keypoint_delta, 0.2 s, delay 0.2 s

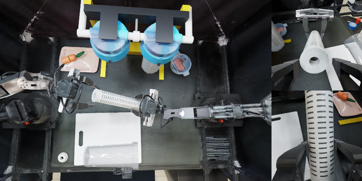R 19 662 35, -83 52 19, 20 -3 98, 48. L -126 562 57, 79 59 -17, -22 1 -98, 60. Camera 856, 5 99 14, 100 -5 0

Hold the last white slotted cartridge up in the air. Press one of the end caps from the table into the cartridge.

R501502500504500518497501482 L483488508502498498503497507
